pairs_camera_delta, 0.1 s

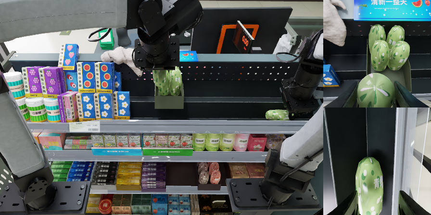R 388 8 685, 17 56 81, -1 83 -56, 41. L -7 -113 599, 5 14 99, 100 -1 -5, 35. Camera 566, 1 -69 -72

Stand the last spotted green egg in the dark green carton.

R: position x=+5 y=-13 z=+0 rotation rx=+2.0 ry=+0.7 rz=-0.7 grip=-1 | L: position x=-9 y=+5 z=+0 rotation rx=+0.1 ry=-2.8 rz=+0.7 grip=-5
